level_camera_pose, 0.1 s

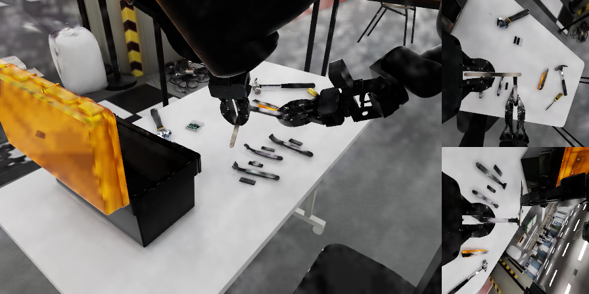R 163 437 778, -81 41 41, 23 -41 88, 15. L 40 410 718, 18 91 38, 96 -7 -28, 12. Camera 544, 0 57 82, 100 0 0
R541609445419541541523459588015 L510603429518591538596493472012

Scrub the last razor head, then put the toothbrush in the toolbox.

R541609445419541541523459588000 L510602430517591538596494472009
